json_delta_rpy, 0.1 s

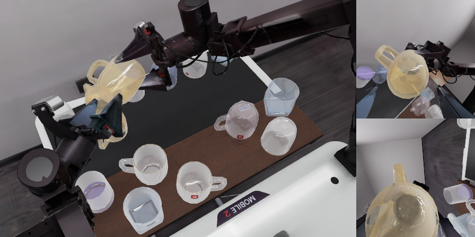R 351 109 296, 6 99 -16, -15 -15 -98, 75. L 306 178 295, 61 -79 9, -64 -43 64, 87. Camera -78 235 785, 48 -28 -83, -50 -87 0

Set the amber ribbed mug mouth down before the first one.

{"right": {"grip": 0.39}, "left": {"position": {"x": 5.4, "y": -6.8, "z": 0.3}, "rotation": {"roll": -0.1, "pitch": 0.2, "yaw": -0.1}}}
